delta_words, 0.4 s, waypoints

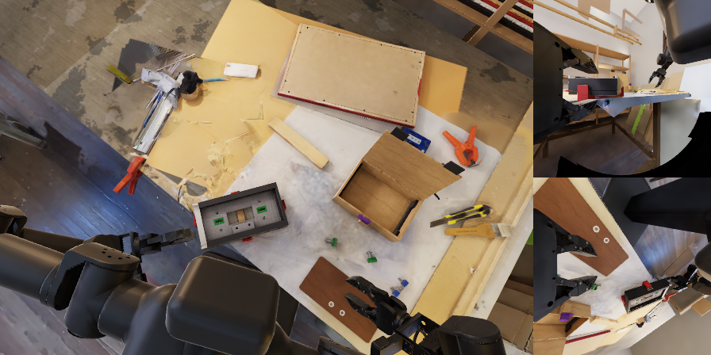R 251 883 -62, -54 72 44, -3 -54 84, 49. L -226 918 90, 97 0 24, 0 100 0, 65. Camera 957, 1 96 29, 100 -1 0

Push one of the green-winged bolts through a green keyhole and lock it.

R left 6 up 2 away 29 tipnear 4 cw 28 tipleft 25 close 1 L open 1
